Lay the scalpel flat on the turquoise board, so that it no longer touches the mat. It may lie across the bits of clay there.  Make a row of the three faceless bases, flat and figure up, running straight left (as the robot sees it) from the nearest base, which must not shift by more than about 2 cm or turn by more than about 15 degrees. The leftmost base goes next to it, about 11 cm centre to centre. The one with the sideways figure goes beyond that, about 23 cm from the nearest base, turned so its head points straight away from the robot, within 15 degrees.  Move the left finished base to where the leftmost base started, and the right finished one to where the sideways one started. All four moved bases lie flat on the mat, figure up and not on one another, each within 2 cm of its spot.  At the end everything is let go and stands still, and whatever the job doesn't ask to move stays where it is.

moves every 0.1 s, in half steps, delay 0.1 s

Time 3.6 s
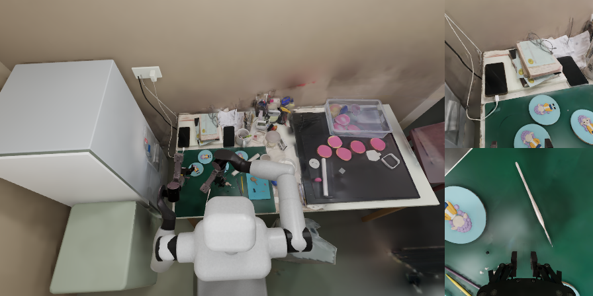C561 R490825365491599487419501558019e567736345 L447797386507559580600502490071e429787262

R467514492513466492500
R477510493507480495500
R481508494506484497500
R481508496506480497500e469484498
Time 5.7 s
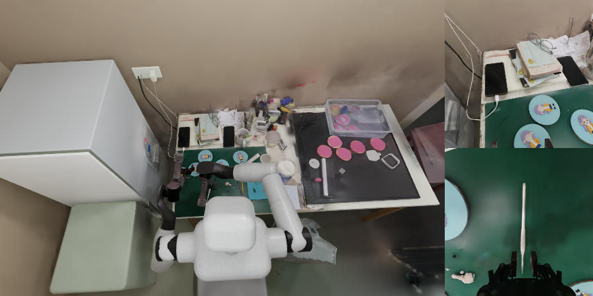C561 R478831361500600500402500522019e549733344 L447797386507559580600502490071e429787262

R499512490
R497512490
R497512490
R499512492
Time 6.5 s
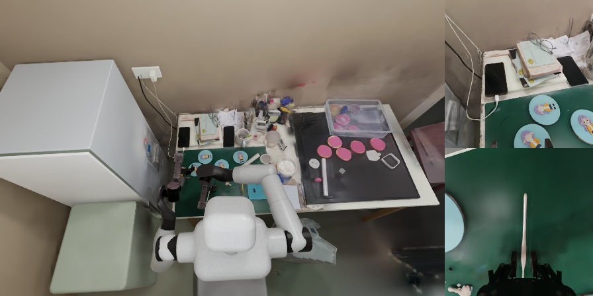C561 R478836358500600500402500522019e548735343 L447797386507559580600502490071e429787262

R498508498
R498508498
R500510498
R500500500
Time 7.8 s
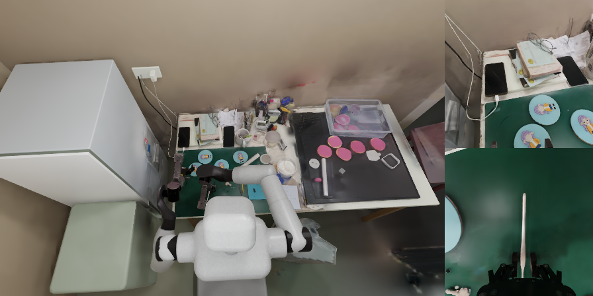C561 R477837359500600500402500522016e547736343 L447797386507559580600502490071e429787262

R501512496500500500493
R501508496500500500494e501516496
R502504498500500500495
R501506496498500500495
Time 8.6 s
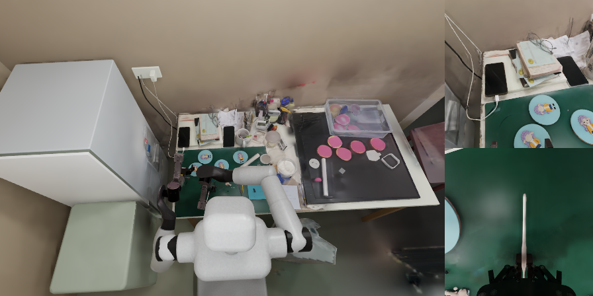C561 R477837359500600500402500522007e548737343 L447797386507559580600502490071e429787262

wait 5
R500486500
R502472500
R506450503
R511438505
R507458505
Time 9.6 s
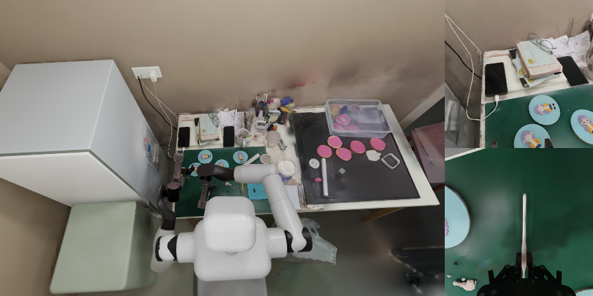C561 R479831359501600500402501522007e550734344 L447797386507559580600502490071e429787262

R501484504
hold
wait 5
R527498507
R554498511
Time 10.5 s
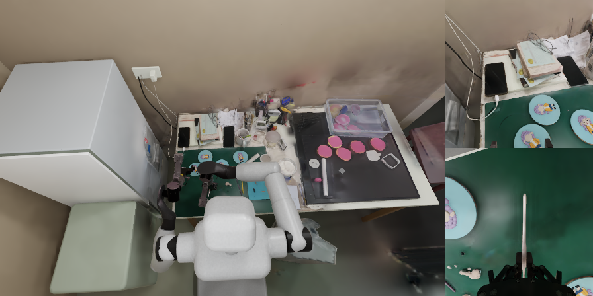C561 R480827359500600500402500521007e553731345 L447797386507559580600502490071e429787262

R573498519
R575500517
R571500517
R571500515
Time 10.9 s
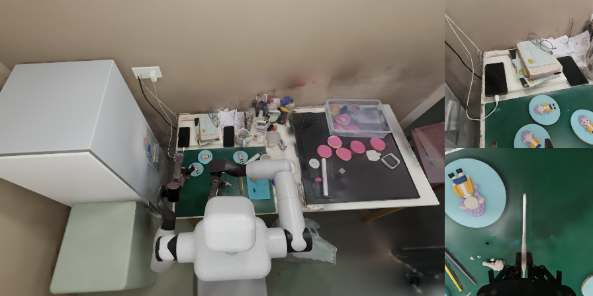C561 R493827362500600500402500522007e565729346 L447797386507559580600502490071e429787262

R573500517e553470501
R573502515e548468500
R575500517
R575500517
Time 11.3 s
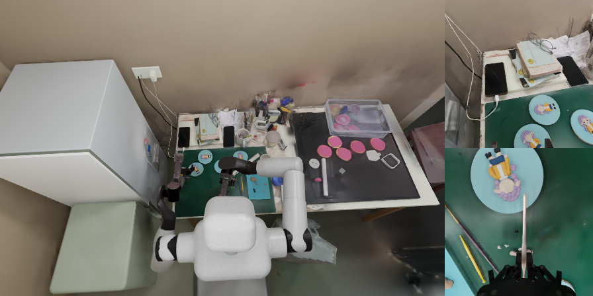C561 R507827365499600500402499522007e576724346 L447797386507559580600502490071e429787262

R573500517
R571500515500502500500
R573500515
R573500515
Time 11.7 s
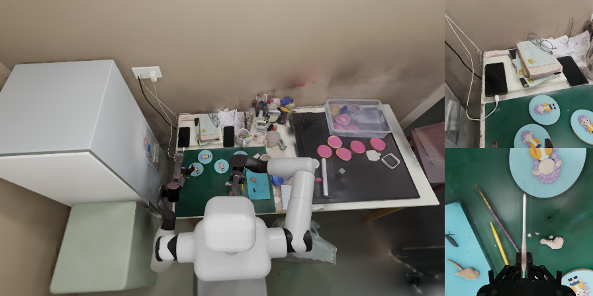C561 R521827368499600500403499522007e587721344 L447797386507559580600502490071e429787262

R573500515
R574500515
R573500515
R573500515
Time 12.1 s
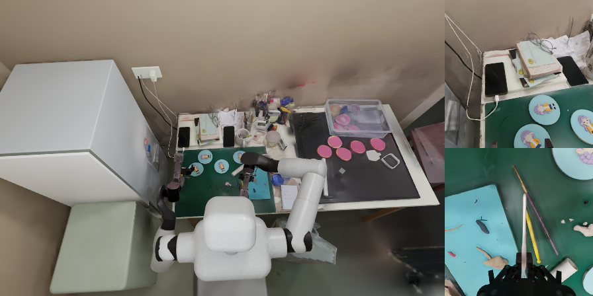C561 R535826372499600500403499522007e596719340 L447797386507559580600502490071e429787262

R573500515
R571500515
R566510514
R564520514
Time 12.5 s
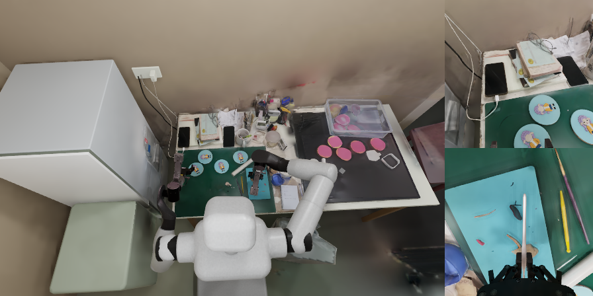C561 R549826374499600500402499522007e604718336 L447797386507559580600502490071e429787262

R543516506
R524522501
R512530500
R512530496
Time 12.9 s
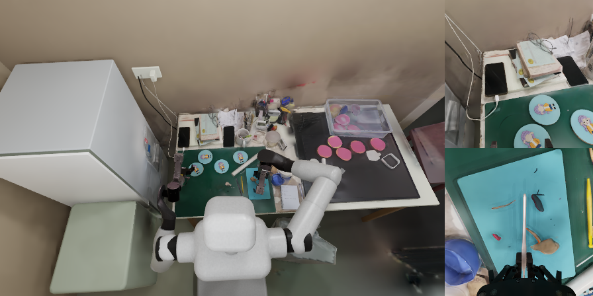C561 R556830377499600501403499523007e607718334 L447797386507559580600502490071e429787262

R507524495
R506518497
R504514498
R502510498
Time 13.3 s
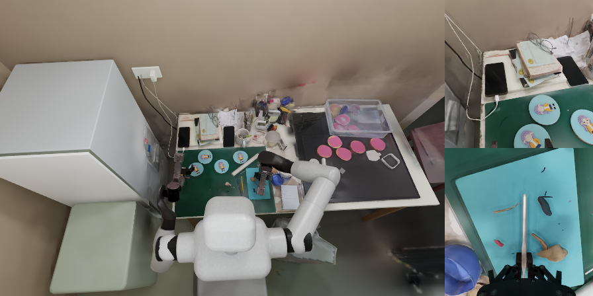C561 R557834376499600500403499523007e607720335 L447797386507559580600502490071e429787262

R502506498
R504504498500500498514
R504504499500500498510
R502500498500500498512
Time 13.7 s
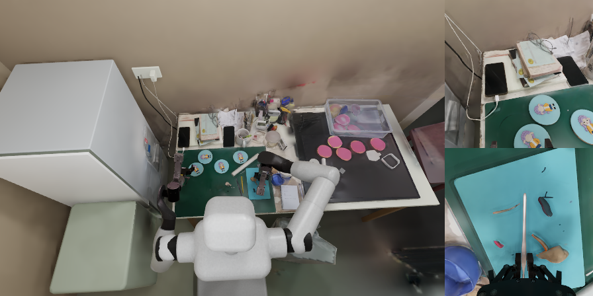C561 R557834376499600500403499523012e606721335 L447797386507559580600502490071e429787262

R502494498500500500506
R502476498500500500505
R502460500
R501470504
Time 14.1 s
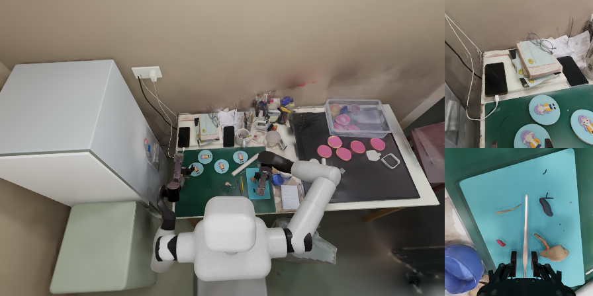C561 R557832376500600500403500523021e607720334 L447797386507559580600502490071e429787262

R499486504
hold
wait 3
R504470499 L503514506488498502500
R510440499 L507528511474498501500
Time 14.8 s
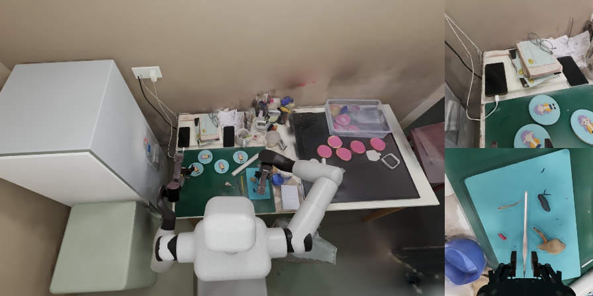C561 R558828376500600500403500523021e608717333 L447798386506561579600502491071e428787263

R506442503 L512522515478498499500
R516444502 L502524516476498505494
R528440496 L504534516468498504494
R522456501 L498522516476498505500e446462569
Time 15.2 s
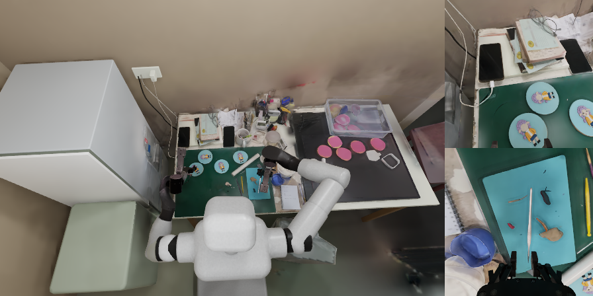C561 R561817375500600500403500523021e613712330 L449804388506574567600499493067e422784275

R518468500 L498522518476496505493e469466573
R524468495 L504534518468494504493
R524472497 L507536523468488502490
R518478498 L511534525470482500493e466434593
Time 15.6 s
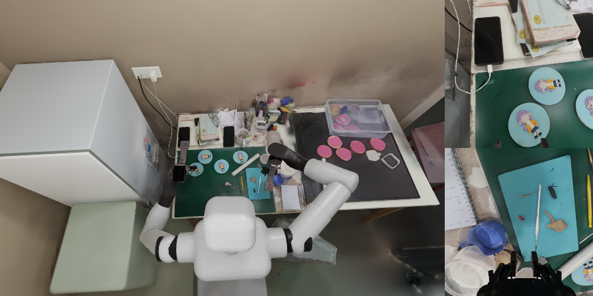C561 R565809375500600500403500523021e617709325 L450811390501587549600500497058e415777291

R510490499 L513534521473476497490e428392598
R504496499 L479528521477472509493
L490526519480472505493
Re494488503 L498524518484470500500
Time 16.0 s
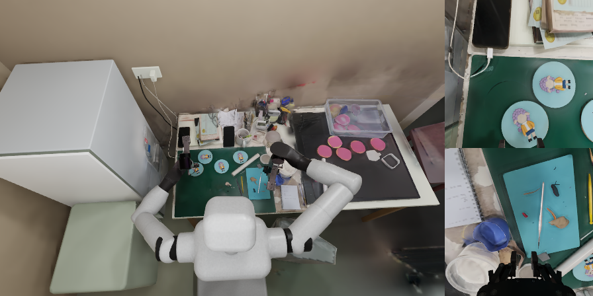C561 R567807374500600501403500523021e619708323 L453818393497595531599498515047e410762308

Re495488505 L500522516486466500500
L502520514488466500500e516458548
L498510512494480501500
L499510510496484499500
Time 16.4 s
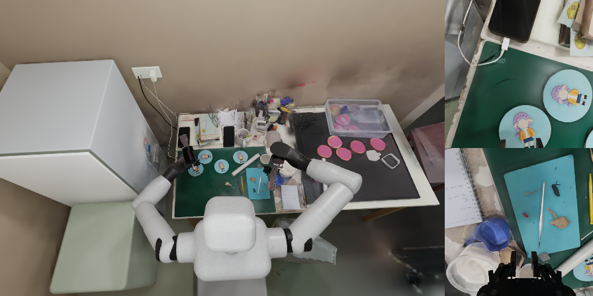C561 R567807374500600500403500523021e618707324 L453823396492598520593500537045e412753318

L505512505494478497500
L505514505494478497500
L499506506498488500500
L501508504496488499500
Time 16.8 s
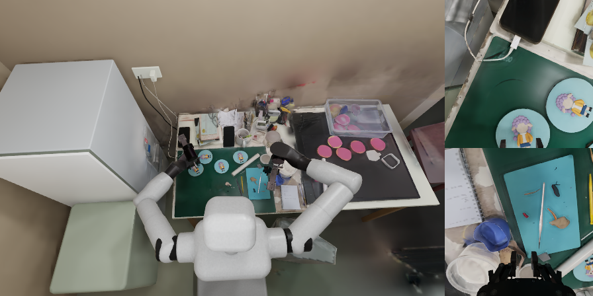C561 R567807374500600500403500523021e618707324 L454825397492598516587499549045e414752322

L503510506494482497500
L503512508496480499500
L501508504498486500500
L502504500
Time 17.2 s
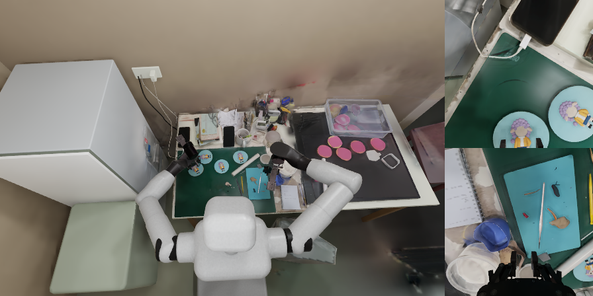C561 R567807374500600500403500523021e618707324 L454827398492599512581500559045e417751324

hold
hold
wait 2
L497512506
L493522511
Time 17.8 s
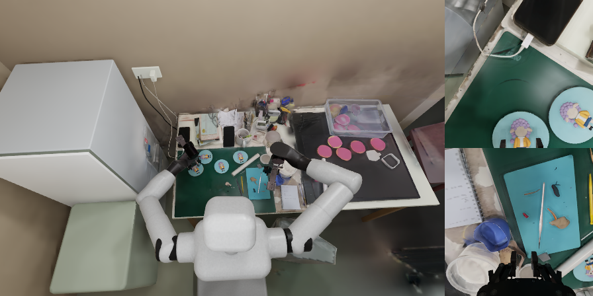C561 R567807374500600500403500523021e618707324 L454828398492599511580500560045e417751324

L491524509
L494516503
L496514501
L496516502e511520494
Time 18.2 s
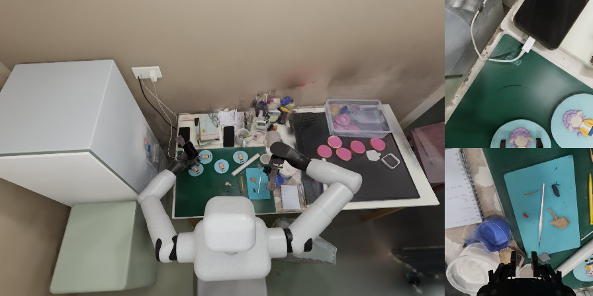C561 R567807374500600500403500523021e618707324 L453831400492599511580500561045e419752325

L496518501e511522493
L504516498
L502512500
L500508500500500498495
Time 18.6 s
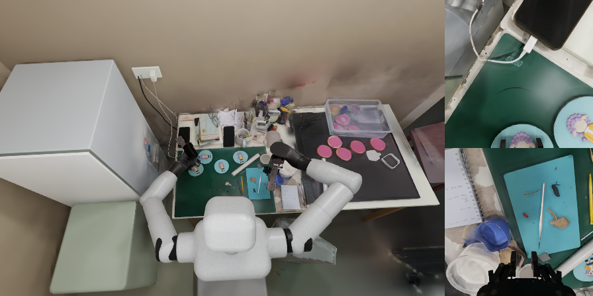C561 R567807374500600500403500523021e618707324 L453834400491599511580500561045e421754324

L500506500500500500495
L500506500500500500494
L500506500500500500494
L498504498500500500494
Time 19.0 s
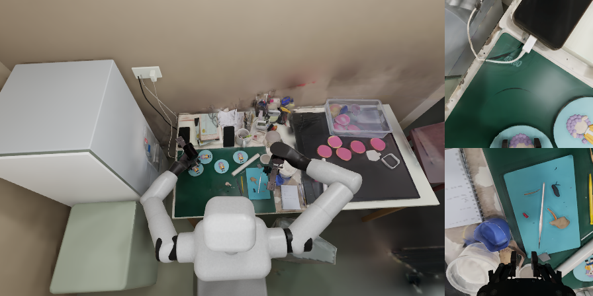C561 R567807374500600500403500523021e618707324 L453835401492599511580500561038e421755324

L500502498500502500494e503510496
L500502498500502500494e503510496
L504502499500500498494
L502500500500500500494
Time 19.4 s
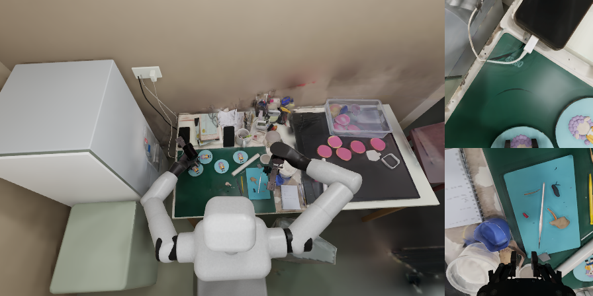C561 R567807374500600500403500523021e618707324 L452835400492599511580500560030e421756324

L502500500500500500494
L500500500500500500494
L500500500500500500495
L500500500500500500495
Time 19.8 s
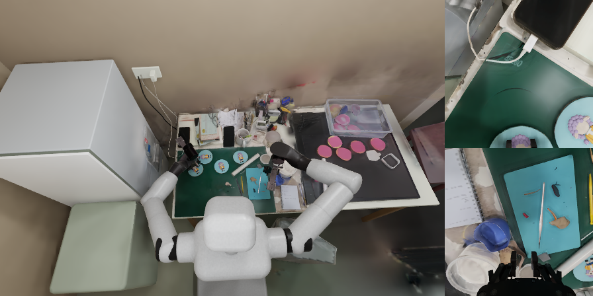C561 R567807374500600500403500523021e618707324 L453835400492599511580500560027e421756324

L500500500500500500507
L501490496
L503480492
L505470489
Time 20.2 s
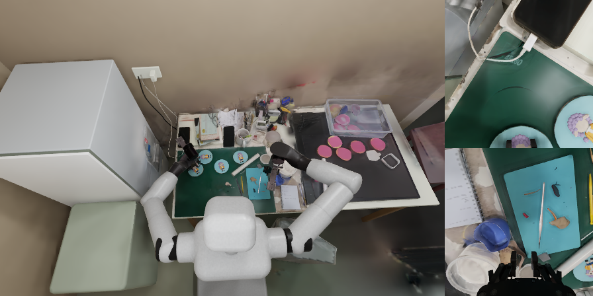C561 R567807374500600500403500523021e618707324 L453834400492599511580500560027e421755323

L504462485
L501474494
L494488501
hold
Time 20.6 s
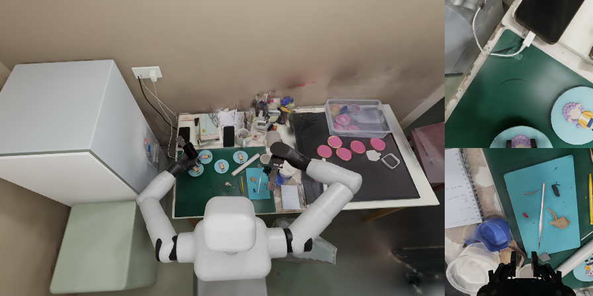C561 R567807374500600500403500523021e618707324 L454829398492599511580500560027e417752323

hold
hold
hold
hold
hold
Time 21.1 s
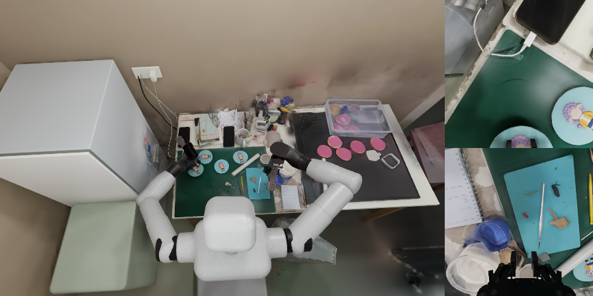C561 R567807374500600500403500523021e618707324 L454829397492599511580500560027e417752323

hold
L511500474500508500500
L524500449500518500500
L529502432498522500500
L529502430498522500500
L526502434500520500500
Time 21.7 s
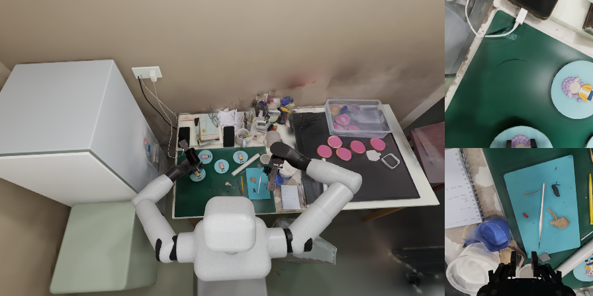C561 R567807374500600500403500523021e618707324 L458828388493599512586500551027e412751320

L526502434500520500500
L527502432500522500500
L528500434500522500500
L528502434498520500500
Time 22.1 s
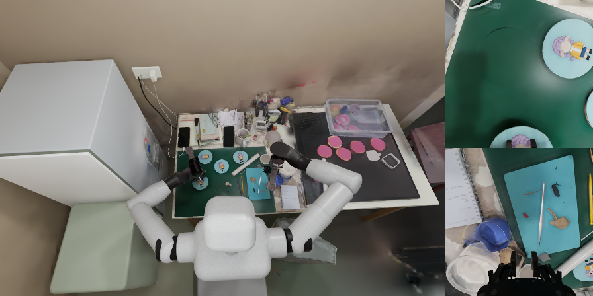C561 R567807374500600500403500523021e618707324 L464828375495599513593499537027e407751315

L527502432500520500500
L526500436500520500500
L528500434498522500500
L529500432500522500500
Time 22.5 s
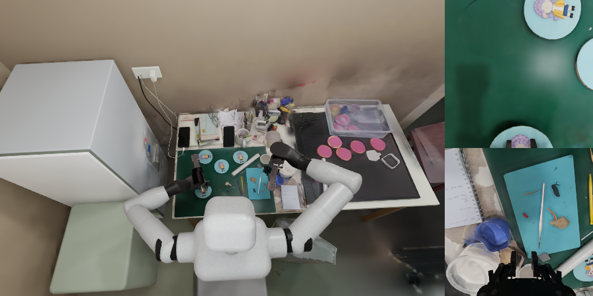C561 R567807374500600500403500523021e618707324 L470828361497599513597500524027e404750312

L528500436500520500500
L526508436500520500500e496492501
L523512445500518500500
L515508464500512500500
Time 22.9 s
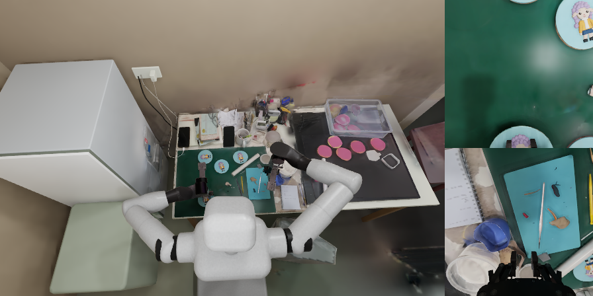C561 R567807374500600500403500523021e618707324 L475829349499599514600500510027e402749312

L509514479
L508526483500504500500e506494511
L506520487e506488515
L500512498
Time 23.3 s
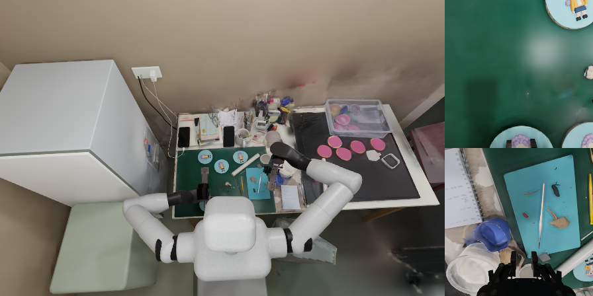C561 R567807374500600500403500523021e618707324 L477832344500599513600499505027e403749312

L502512500
L502514498
L502512498
L500508500e504486514
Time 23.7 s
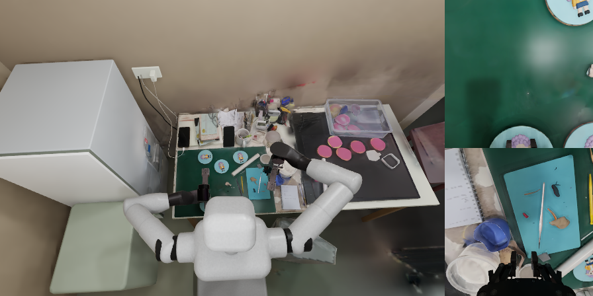C561 R567807374500600500403500523021e618707324 L477834344500599514600500505027e403748313

L502506500e504484516
L499500504500500502514
L500500502500500500510
L500496502500500500511
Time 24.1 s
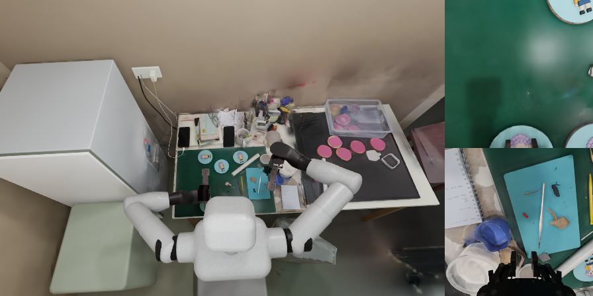C561 R567807374500600500403500523021e618707324 L477835343500599513600500505034e404747315

L500492500500500500505
L500482500e499480510
L500472502e497476510
L499480504
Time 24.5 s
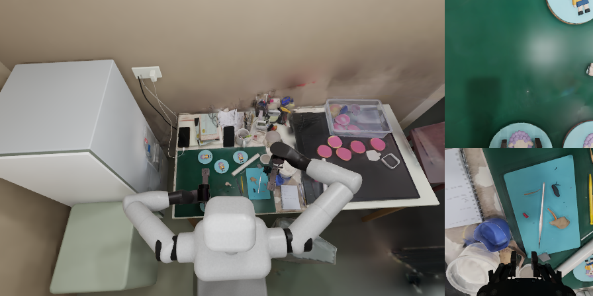C561 R567807374500600500403500523021e618707324 L477832343500599513600500505042e403745315

L500494502
hold
hold
L500486512502504500500
L497474523502508500500
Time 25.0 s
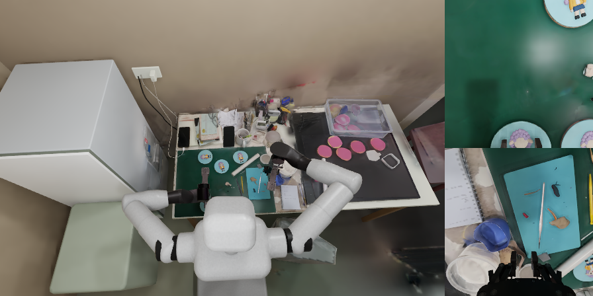C561 R567807374500600500403500523021e618707324 L477831344500599513600500504042e403743316

L492472547504518499500
L488478566506524499500
L487486554506516501500
L487494556506516501500
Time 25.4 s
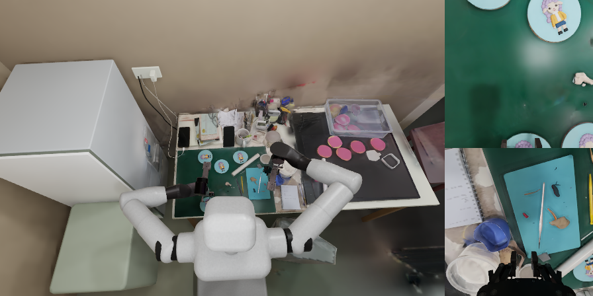C561 R567807374500600500403500523021e618707324 L476826352502599515600499491042e402739317

L488500566506526499500
L486500562506522499500
L486500560504520499500
L486502566504526499500
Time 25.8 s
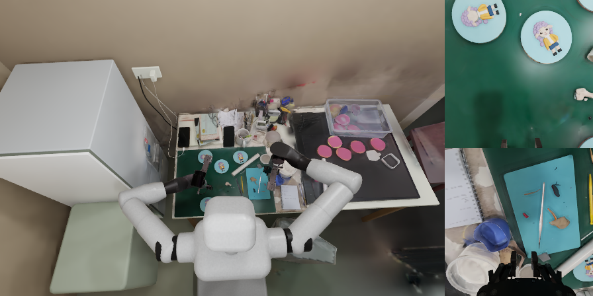C561 R567807374500600500403500523021e618707324 L474826363506598518597499475042e402737318

L486500560506520499500
L486500560506520499500
L487500568506526499500
L488500562504520499500
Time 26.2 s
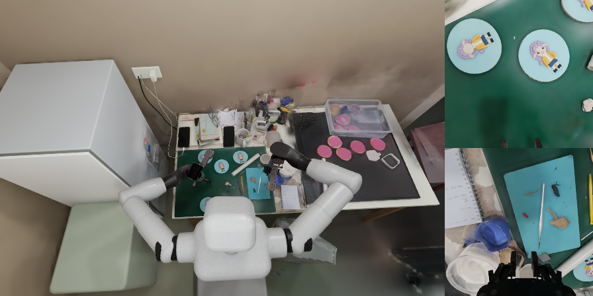C561 R567807374500600500403500523021e618707324 L471826376510597521591499458042e404735320

L488500560504520498500
L489500568504526498500
L486500560504520499500
L486500560504520499500
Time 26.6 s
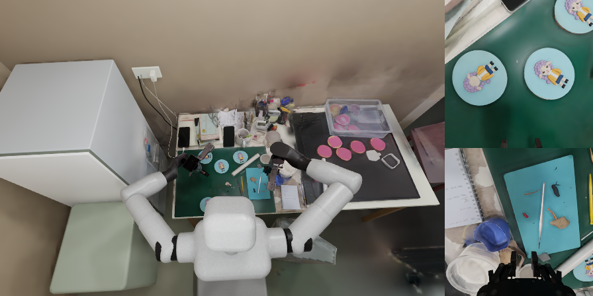C561 R567807374500600500403500523021e618707324 L469826389516596521582499443042e407734323

L484502567504526498500
L484500561504520498500
L483500559504520499500
L487502558504522499500
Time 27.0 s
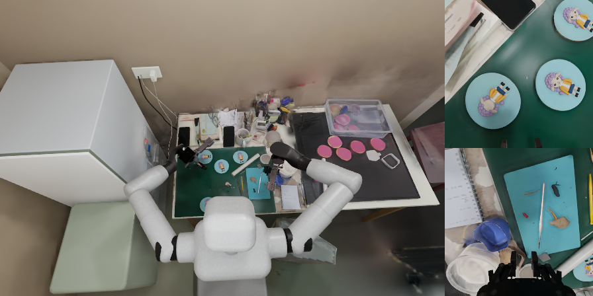C561 R567807374500600500403500523021e618707324 L467827400522595520571499430042e412731328

L485500554504518499500
L489500536502510500500
L490502530502510500500
L493502527502512500500
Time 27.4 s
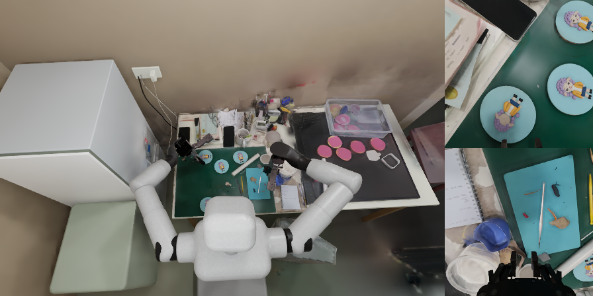C561 R567807374500600500403500523021e618707324 L465827409526595519562499422042e418729332

L491500525502508500500
L495500523502506500500
L494502519500506500500
L496502515500506500500
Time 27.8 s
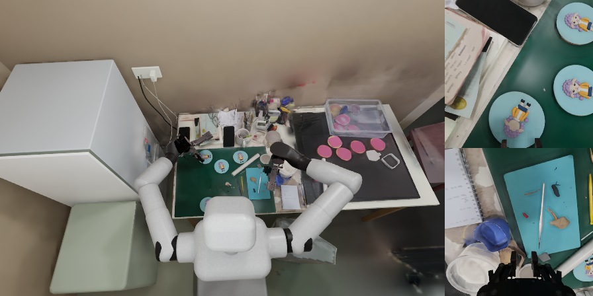C561 R567807374500600500403500523021e618707324 L464827414528594519557500418042e422729334

L496504513500504500500
L496504513500506500500
L495504511
L497504506
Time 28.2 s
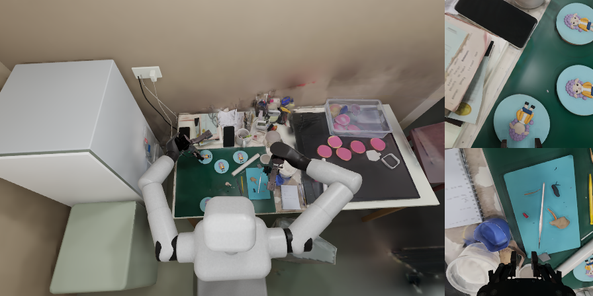C561 R567807374500600500403500523021e618707324 L464827417529594518554499416042e426730336

hold
hold
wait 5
L511510505
L517518508
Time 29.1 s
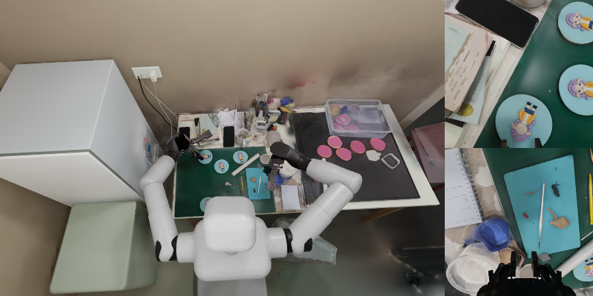C561 R567807374500600500403500523021e618707324 L464827417529594518553500416042e428731336

L521522507
L513514504
L508514503
L504514503
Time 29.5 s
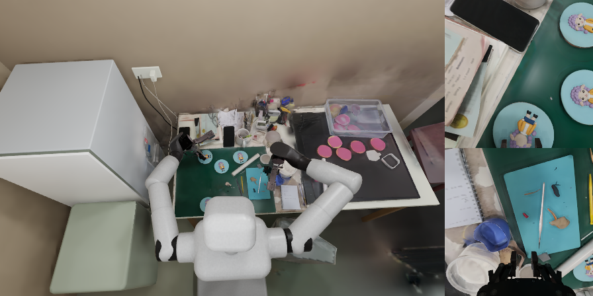C561 R567807374500600500403500523021e618707324 L467831419529594518553500415042e432734337

L506514501
L504510501
L502510502
L500510500
